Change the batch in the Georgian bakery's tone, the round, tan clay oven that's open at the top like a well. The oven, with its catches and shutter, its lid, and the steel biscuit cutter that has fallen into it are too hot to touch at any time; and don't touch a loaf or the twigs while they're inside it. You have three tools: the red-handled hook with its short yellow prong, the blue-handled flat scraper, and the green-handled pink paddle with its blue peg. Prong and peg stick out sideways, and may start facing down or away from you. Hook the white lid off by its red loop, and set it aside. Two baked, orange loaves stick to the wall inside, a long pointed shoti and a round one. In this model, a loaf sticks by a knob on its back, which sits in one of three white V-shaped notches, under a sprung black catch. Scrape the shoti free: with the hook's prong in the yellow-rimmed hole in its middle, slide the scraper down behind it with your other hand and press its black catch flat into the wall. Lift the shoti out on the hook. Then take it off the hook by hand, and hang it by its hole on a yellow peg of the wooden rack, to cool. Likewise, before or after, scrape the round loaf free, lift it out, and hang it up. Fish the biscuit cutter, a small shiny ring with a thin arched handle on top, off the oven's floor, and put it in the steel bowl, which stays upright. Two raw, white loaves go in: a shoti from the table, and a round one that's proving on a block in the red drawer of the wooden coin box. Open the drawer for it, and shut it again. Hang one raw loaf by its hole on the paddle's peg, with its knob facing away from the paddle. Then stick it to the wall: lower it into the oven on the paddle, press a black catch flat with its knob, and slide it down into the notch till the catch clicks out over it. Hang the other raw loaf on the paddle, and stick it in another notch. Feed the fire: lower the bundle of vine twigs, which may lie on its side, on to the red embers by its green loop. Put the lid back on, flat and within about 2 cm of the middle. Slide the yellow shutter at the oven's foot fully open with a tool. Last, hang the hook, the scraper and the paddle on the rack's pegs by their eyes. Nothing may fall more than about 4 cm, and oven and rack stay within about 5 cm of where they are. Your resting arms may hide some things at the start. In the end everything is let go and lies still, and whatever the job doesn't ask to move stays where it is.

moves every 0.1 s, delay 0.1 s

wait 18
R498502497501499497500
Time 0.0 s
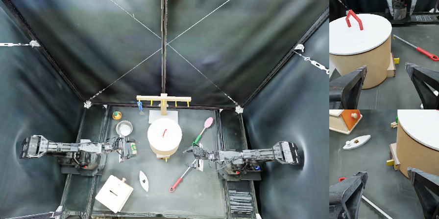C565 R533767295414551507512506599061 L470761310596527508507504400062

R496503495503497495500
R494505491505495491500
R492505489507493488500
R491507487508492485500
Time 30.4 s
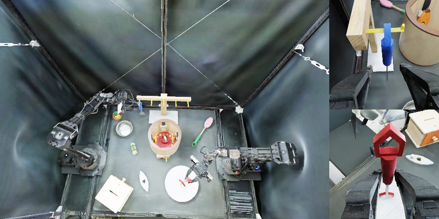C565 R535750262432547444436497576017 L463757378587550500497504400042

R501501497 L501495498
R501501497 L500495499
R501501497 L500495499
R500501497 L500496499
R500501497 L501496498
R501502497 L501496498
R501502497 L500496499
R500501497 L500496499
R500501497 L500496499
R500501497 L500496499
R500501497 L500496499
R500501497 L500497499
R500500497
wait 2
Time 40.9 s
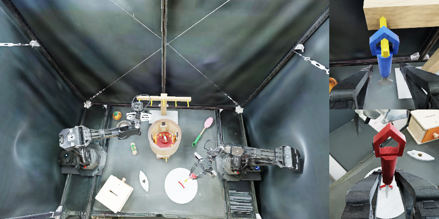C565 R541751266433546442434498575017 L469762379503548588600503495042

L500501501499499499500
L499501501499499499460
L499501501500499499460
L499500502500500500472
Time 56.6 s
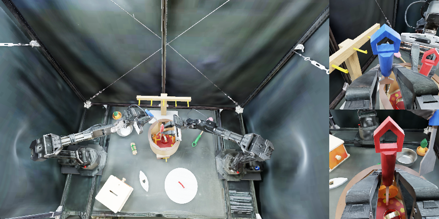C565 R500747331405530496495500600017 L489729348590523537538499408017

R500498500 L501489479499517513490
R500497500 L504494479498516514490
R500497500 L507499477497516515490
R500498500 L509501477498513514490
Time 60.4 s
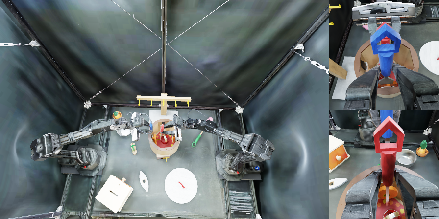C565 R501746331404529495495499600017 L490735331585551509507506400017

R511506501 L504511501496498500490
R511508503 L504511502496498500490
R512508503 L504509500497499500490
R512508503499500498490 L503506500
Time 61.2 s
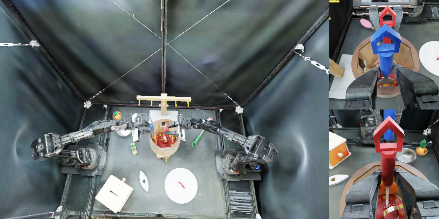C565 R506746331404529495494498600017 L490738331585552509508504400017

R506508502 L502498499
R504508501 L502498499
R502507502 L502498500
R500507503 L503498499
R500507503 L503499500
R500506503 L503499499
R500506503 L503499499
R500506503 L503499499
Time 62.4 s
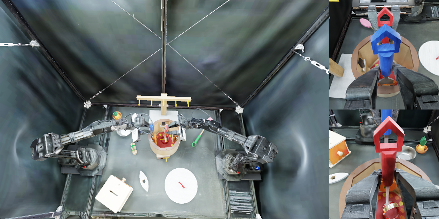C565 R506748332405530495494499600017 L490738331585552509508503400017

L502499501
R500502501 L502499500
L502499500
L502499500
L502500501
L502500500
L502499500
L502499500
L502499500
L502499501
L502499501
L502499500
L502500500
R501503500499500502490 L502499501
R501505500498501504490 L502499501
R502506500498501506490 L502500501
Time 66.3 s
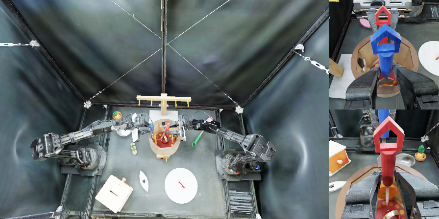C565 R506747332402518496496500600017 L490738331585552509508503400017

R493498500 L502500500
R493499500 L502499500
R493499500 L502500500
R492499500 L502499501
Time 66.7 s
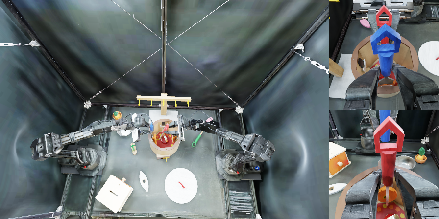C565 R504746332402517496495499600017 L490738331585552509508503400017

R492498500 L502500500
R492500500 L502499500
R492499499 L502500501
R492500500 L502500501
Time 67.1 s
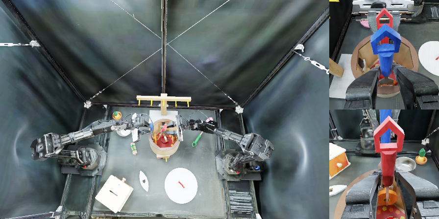C565 R501746331402517495495499600017 L490738331585552509508503400017

R492499500 L502500500
R495499500 L502499500
R497500500 L502499501
R499501501 L502499501
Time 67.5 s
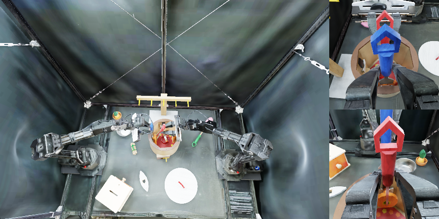C565 R500746331402517495495499600017 L490738331585552509508503400017

R500502501 L502500500
L502500500
L502500501
L502499501
L502500501
L502500501
L502499500
L502500501
L502500500
L502500500
L502500500
L502500500
L502500500
L502499500
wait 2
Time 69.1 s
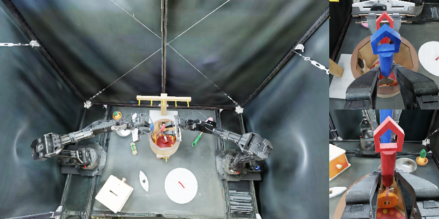C565 R500746331402517495495499600017 L490738331585552509509503400017

L501498500
L501498500
R501495499 L500505500
R502489499501500501490 L500512499501499500490
R502487499 L498515499
R502487499 L497516498501499500490
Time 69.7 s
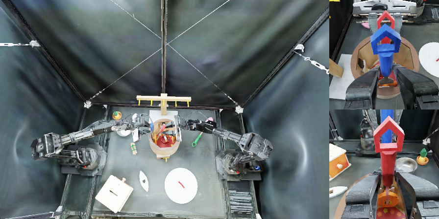C565 R500745331402517495495500600017 L491740331585551510510503401017

R501490500 L494514500
R500493501 L492513501501499500490
R500497501 L492511501
R499501502500500500490 L493511501
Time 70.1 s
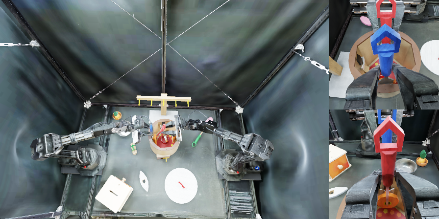C565 R500744331402517495495499600017 L489743331586551511511503401017

R499502501 L494512501
L494514500
L494513500
L494514501
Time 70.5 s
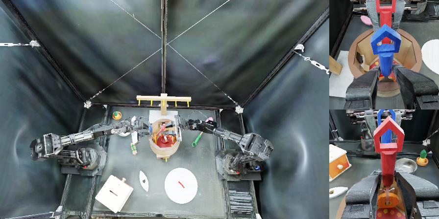C565 R500745331402517495495500600017 L489746331586550511511503401017

L495515501499500502490
L496516502
L497517502498499503490
L497513503
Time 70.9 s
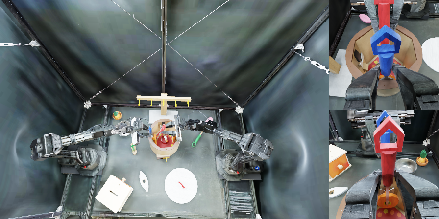C565 R500745331402517495495500600017 L488749330586551510510503401017

L497512503
L496512502
L496511502
L496508502
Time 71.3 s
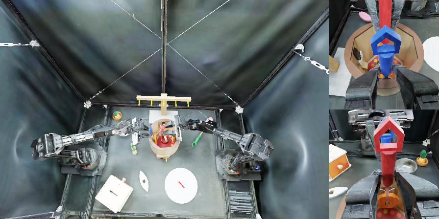C565 R500745331402517495495500600017 L488751331585551511511502401017

L497505501500501501490
L497502500
L497502501
L497502501
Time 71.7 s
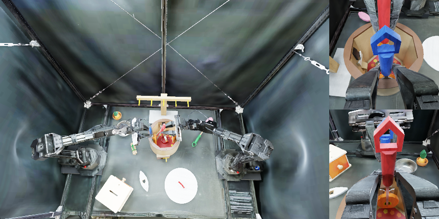C565 R500745331402517495495499600017 L488751330585551510510503401017

L497501502
L497501501
L497501501
L497501501
L497502502
L497502502
L497501501
L497502502
L497502501
L498502501
L497502501
L497501501
R501494500 L498501501
R501488500501501501490 L498501501
R501487501 L497501502
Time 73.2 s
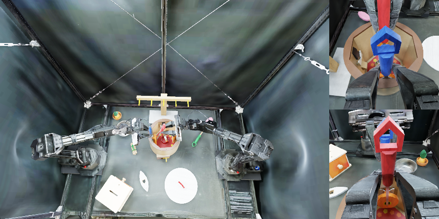C565 R500744331402517495495499600017 L488751330585551510510502401017

R501487500 L498501502
R501489499 L498501501
R501489499 L498501502
R500490499 L498501502
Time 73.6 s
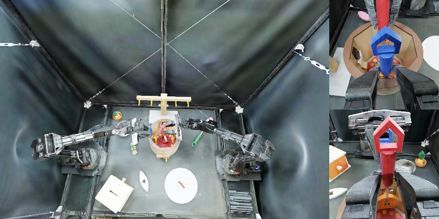C565 R500742331402517496496499600017 L488751330585551510510502401017

R500492499 L498501502
R500496499500500501490 L498501502
R499499499499500500490 L498501501
L498501501
L498501502
L498501502
L498501502
R499498499 L498501501
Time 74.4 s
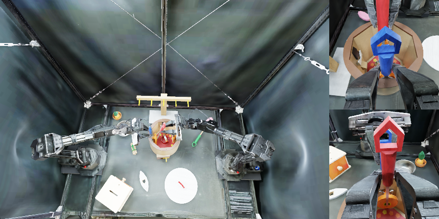C565 R500742331402517496496499600017 L488751330585551510510502401017

L498501502
L498501501
L498501501
L498501502
L498501501
L498501501
L498501501
L498501501
R501493499501499501490 L499494503501500499490
R502487497 L500487504502499499490
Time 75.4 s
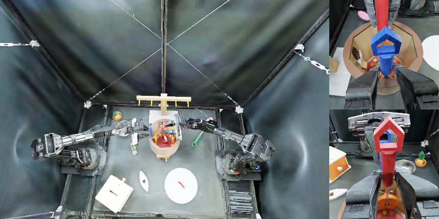C565 R500741332402517496496499600017 L488751330585552509510502400017

R501485498 L501483505
R502484499 L501480505
R502483500 L503478502
R501489501 L503482498501501499490
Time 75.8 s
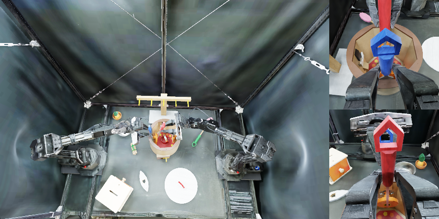C565 R500737331401516495495499600017 L488747331585551511511503401017

R501492500 L504484498
R501492501 L504485499
R501496501 L503489499
R501498501 L502492499
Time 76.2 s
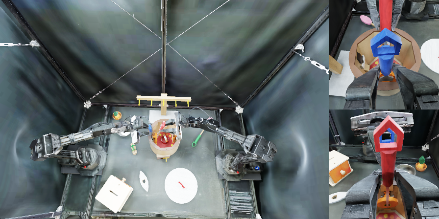C565 R500735331401516495494499600017 L489743331585552510510504401017

R501501501 L501497500
R501503502500501499490 L500500500499500500490
R501503501
R501503501
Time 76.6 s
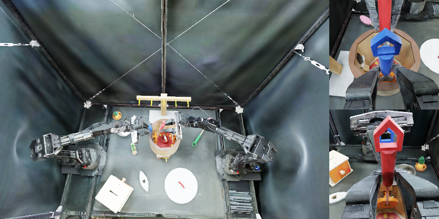C565 R500735331401516495495499600017 L488743331585552510509503401017

R501503501
R501503501
R501503501
R501503501
R501503501
R501503501
R501503500
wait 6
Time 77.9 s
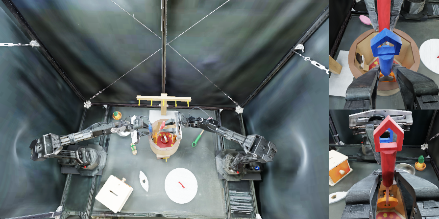C565 R500735331402517495495499600017 L489743331585552510510503401017

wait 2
R505501500 L502488499501500499490
R511501500499500500490 L503475499
R513499500 L501465498
R512498502 L499459497
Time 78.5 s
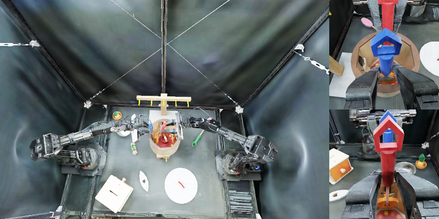C565 R502736331402517495495500600017 L489737331585551511511503401017

R508497503 L498467496
R509497502 L490473497
R510496502 L483478497
R510497503 L480479499
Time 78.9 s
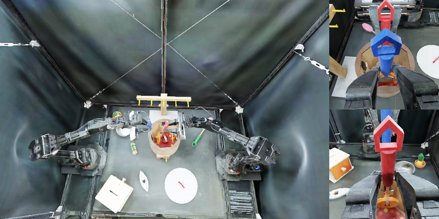C565 R505735331402517495495500600017 L487727330586551510509504400017

R509497502 L483483501500499500490
R508498502 L486487500
R508497502 L488490498
R507498502 L490491499
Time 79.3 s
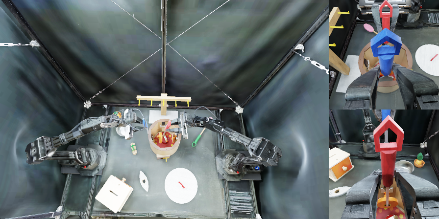C565 R508734331402517495495499600017 L482722331585551510510504401017

R506499502 L491493499
R505499502 L492494499
R504499503 L494496499
R502500502 L497498499
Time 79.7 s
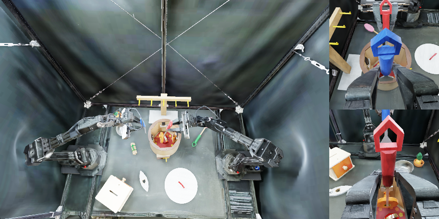C565 R510734331402517495495499600017 L479720330586551510510504401017

R501500502 L498500500
R499498502 L498502499
R498495503500501500490 L499504497499500501490
R498495503 L499505497
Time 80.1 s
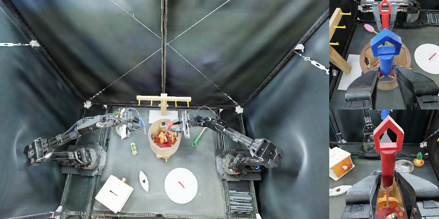C565 R510734331402518495495500600017 L479719330586551511510504401017

R498494502 L499504498
R498494501 L499504498
R498494501 L499504498
R498494501 L499504498
R498494501 L499504498
R498495501 L499504498
R498494501 L500504498
R498494501 L500504498
R498494501 L500504498
R498494501 L500504498
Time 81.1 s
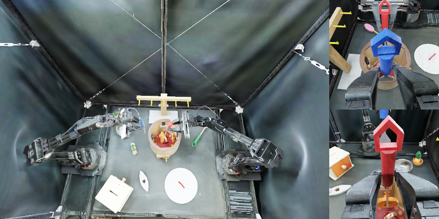C565 R510734332402518496496499600017 L479719330585551511510504401017

R498494501 L500504498
R498496500 L500504498
R498498500 L500504498
L500504498
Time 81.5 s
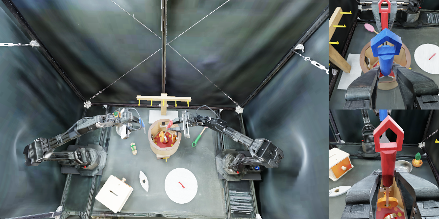C565 R510733332402517496496499600017 L479720330585551511510504401017

L500503498
L500503498
L500503498
L500503498
L500502498
L500502498
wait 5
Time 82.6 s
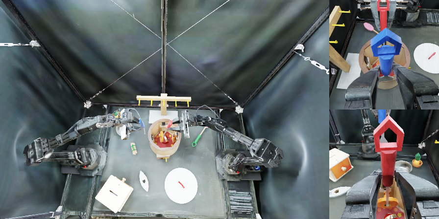C565 R509732332402517496496499600017 L479720330585551510510503401017

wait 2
R494501499500499497490 L500495506500497500490
R488502499500499493490 L500488511499493500490
R482502498501500489490 L498476521500487500490
R480499498502500487490 L496468527500484500490
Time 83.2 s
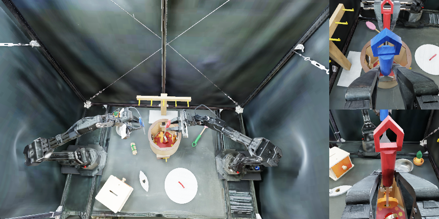C565 R506733332403524495495501600017 L478718333584552516518501402017

R486498499503500491490 L497475519501489500490
R494485499504499495490 L497475520502487500490
R499471498503499498490 L497472523501482500490
R501460499 L498472523501481500490
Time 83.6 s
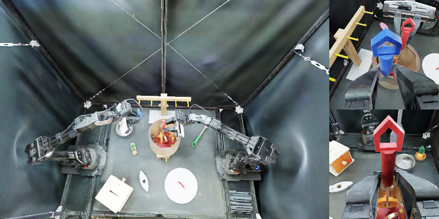C565 R502729331406532495495501600017 L477710340579553530536499407017

R502455500 L500476520502482500490
R503458500503501501490 L500481516502485500490
R502458503 L501483513502484500490
R500457504501501500490 L501485513501481500490
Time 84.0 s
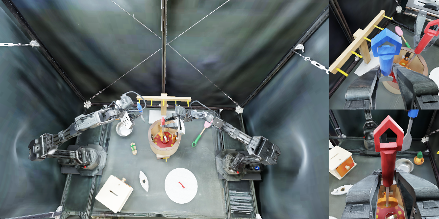C565 R502716331406533495495500600017 L477705345571554545555498416017

R500467503 L501488510502486500490
R500471503 L502490509503485501490
R501470503 L503491511502481500490
R512474502 L509496509502479500490
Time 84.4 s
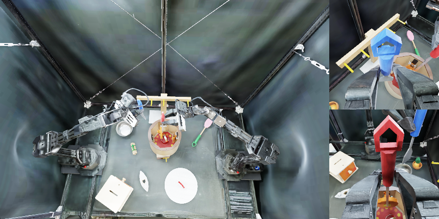C565 R501704331406533494494501600017 L479703348560555558571497430017

R524482502 L514500508502478501490
R535484502501501499490 L515503508503480501490
R542483500 L514504508503481501490
R538487499499501499490 L511501508503484500490
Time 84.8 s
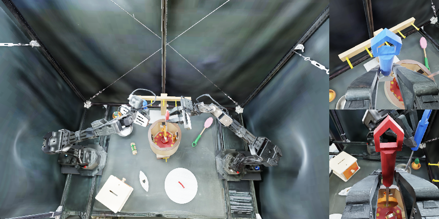C565 R510698330406534493493500600017 L484707350543556570586498449017

R538489498 L507500510503486500490
R539490498498500499490 L504498511504486499490
R541489497 L503497511504486499490
R542488496498500499490 L501497514504486499490
